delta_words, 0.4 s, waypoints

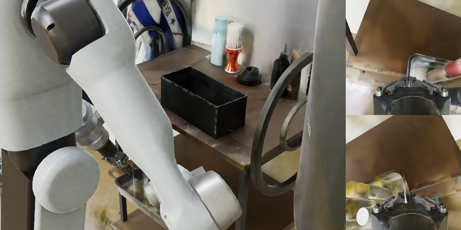R 43 962 1061, 17 82 55, 44 43 -79, 11. L -126 964 1242, 49 85 20, 73 -27 -62, 6. Camera 1056, 0 52 86, 100 0 0

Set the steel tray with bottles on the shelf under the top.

R right 35 down 45 away 60 tipaway 1 ccw 1 tipright 1 close 11 L right 34 down 45 away 60 tipaway 1 tipright 1 close 6
